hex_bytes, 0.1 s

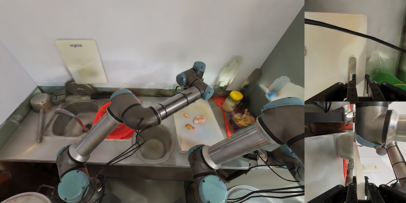R 438 798 351, -95 -1 31, 1 -100 0, 18. L 288 787 707, 0 100 0, -12 0 99, 21. Camera 928, 0 75 66, 100 -1 0

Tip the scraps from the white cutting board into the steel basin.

81C89588B8047EA7FEFF186482976B7FC7F8817FFF
